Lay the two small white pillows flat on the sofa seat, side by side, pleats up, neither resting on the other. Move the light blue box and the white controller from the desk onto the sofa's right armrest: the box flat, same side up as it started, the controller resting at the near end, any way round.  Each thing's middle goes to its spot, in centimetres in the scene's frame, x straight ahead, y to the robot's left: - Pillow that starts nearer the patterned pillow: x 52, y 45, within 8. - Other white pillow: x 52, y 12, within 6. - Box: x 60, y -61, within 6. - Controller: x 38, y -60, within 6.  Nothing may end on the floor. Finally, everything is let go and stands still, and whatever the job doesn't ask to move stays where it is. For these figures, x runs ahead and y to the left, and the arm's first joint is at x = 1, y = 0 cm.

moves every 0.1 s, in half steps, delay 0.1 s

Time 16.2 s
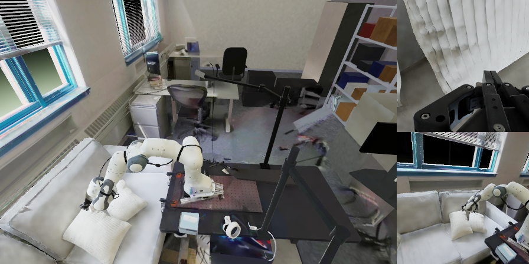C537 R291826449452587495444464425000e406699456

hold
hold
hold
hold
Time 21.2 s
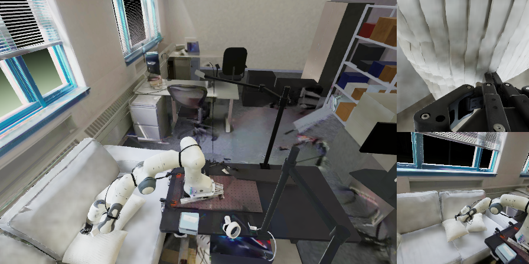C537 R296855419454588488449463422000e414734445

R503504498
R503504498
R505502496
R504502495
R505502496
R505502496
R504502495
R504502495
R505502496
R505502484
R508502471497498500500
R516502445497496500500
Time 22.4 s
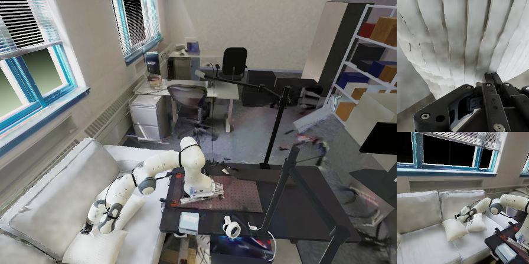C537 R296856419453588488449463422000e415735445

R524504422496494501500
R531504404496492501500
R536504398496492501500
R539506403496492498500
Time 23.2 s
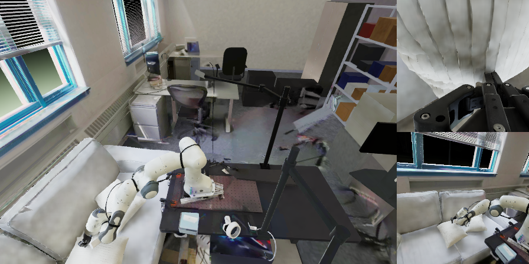C537 R302855397455588483455461420000e418734437

R594506472502500486500
R613502487504500482500
R629502495505500476500
R636500505508500474500
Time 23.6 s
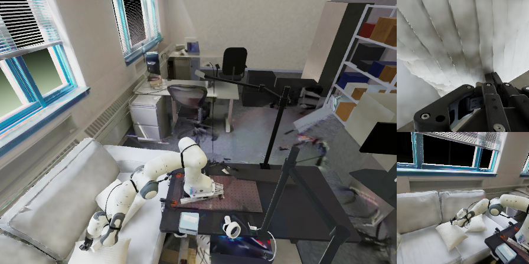C537 R308855392456588482454461420000e417729433

R643502510508498471500
R634504512508498474500
R623508510508496477500
R594508509507496482500
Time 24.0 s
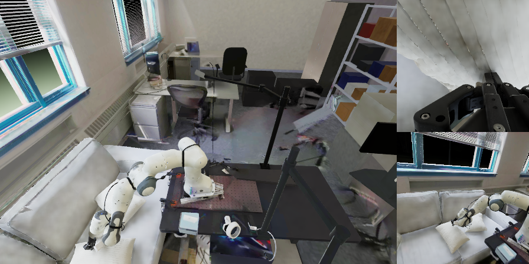C537 R317853393463591484450466420000e416719431

R572506509506496485500
R555506506505496486500
R544506505504496489500
R542506506504496489500
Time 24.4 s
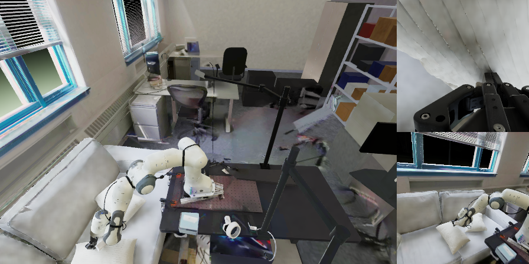C537 R320852393465593485449468420000e416715430

R541506504503496490500
R541504504503496490500
R539504505503496490500
R539504505503496490500
R539504505503496490500
R539504505503496490500
R539504505503496490500
R539504505504496492500
R539504505504496492500
R539504505504496492500
R539504505504496492500
R539504505504496492500
R530494503504496492500
R520482503504496492500
R491470502502496499500
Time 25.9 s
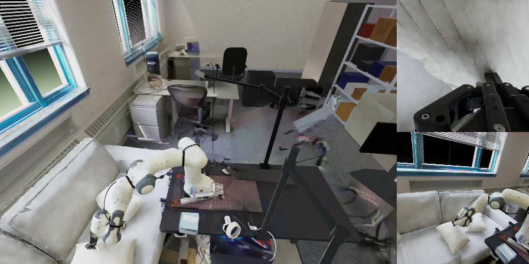C537 R320852393466593485449469420000e416715430

R463458498499496506500
R444474495496496515500
R426488495495496524500
R434518499496496521500
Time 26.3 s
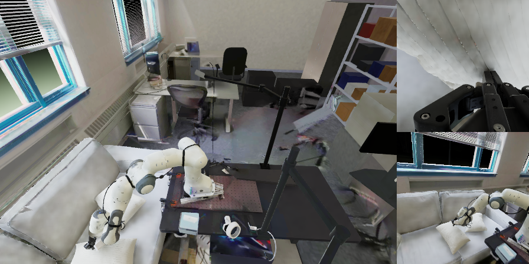C537 R318851393466593484449468420000e416715430

R448542501497494520500
R458542501498494517500
R472540503500494513500
R484532509502494509500
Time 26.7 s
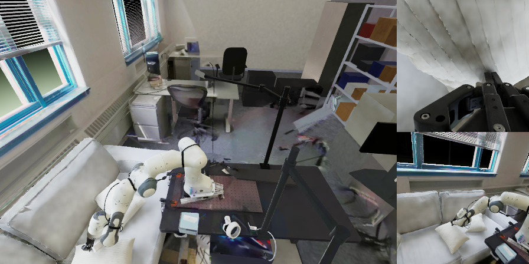C537 R312855391461590482451463421000e417724432

R492528516503496508500
R512522516504496502500
R530518517506496498500
R558514514507496492500
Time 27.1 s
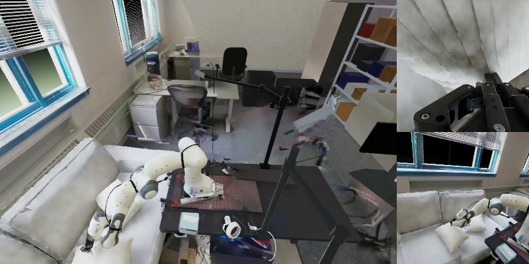C537 R310856390459589481452461421000e418729433

R583510510509496488500
R590510510509496486500
R593510507508496484500
R576510508506496485500
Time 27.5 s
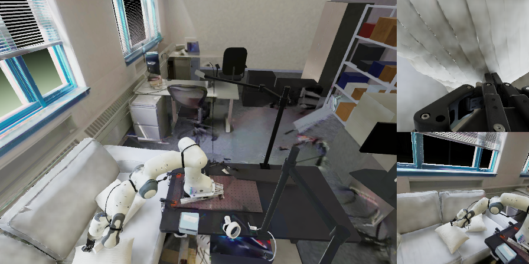C537 R313855390459590482452462421000e417726432

R559508508505496486500
R548506507504496489500
R539506505504496489500
R538506504504496489500
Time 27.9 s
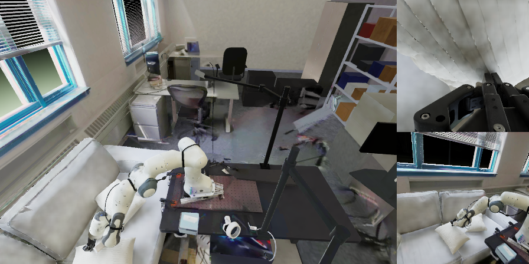C537 R315855391461591483451464420000e417723431

R536506505504496489500
R535506503504496489500
R535506503503496490500
R535506503504496492500
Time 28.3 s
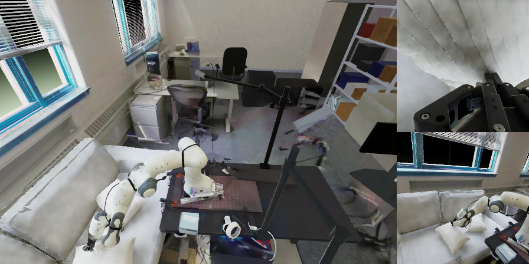C537 R315855391462591483451465420000e417722431

R535506503504496492500
R535506503504496492500
R535506503504496492500
R535506503504496492500
R535506503504496492500
R535506503504496492500
R535506503504496492500
R535506503504496492500
R532496506504496492500
R529484508504496492500
R526454511505490494500
R524424512507484492500
R517394530512468496540
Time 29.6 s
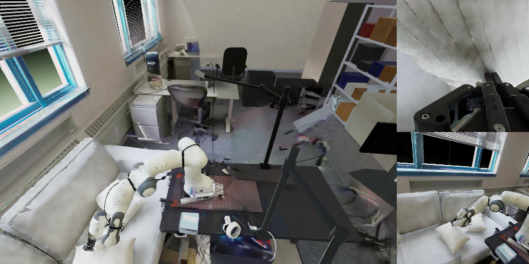C537 R315854392463591484452466419000e416720431

R509368546514454499540
R498382584517440502540
R494406615520432503540
R495434636521428504540
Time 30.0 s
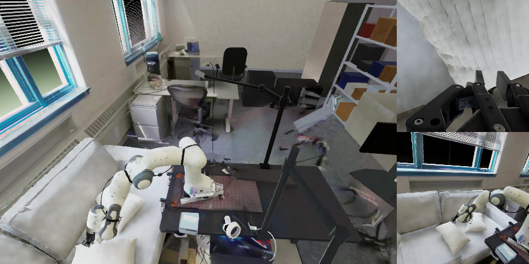C537 R315843398466593483469472409024e412708436

R495450639520426507540
R493458630519424508534
R492458622519422508525
R487456615517422510517
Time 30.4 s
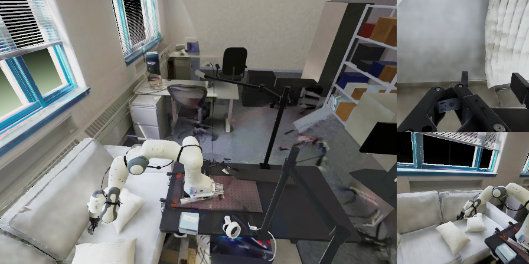C537 R312842420471594482501482402058e407702455

R483454613517422510509
R480454613518424511500
R477454615518424511500
R472462606517428512500
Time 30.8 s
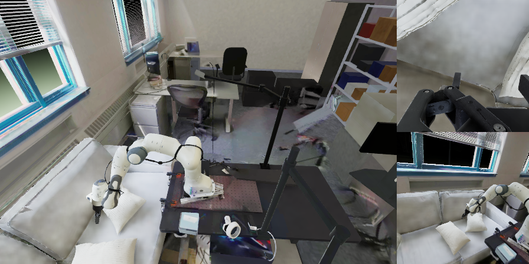C537 R311841440476595481536491407071e405702472

R468470597517432512500
R470494563512444513500
R471516532510456513500
R474524502507468512500
